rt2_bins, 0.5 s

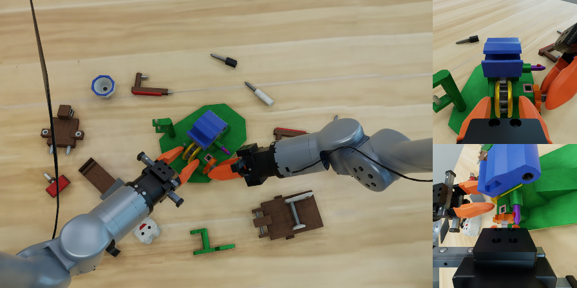R 304 -11 48, 3 83 -55, 50 -49 -71, 21. L 331 43 68, 63 -63 -46, -71 -70 -1, 31. Camera 138 1 756, 30 -2 -95, -8 -100 0

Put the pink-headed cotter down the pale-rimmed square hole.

0 128 120 133 128 128 128 194 123 133 131 128 128 128 165
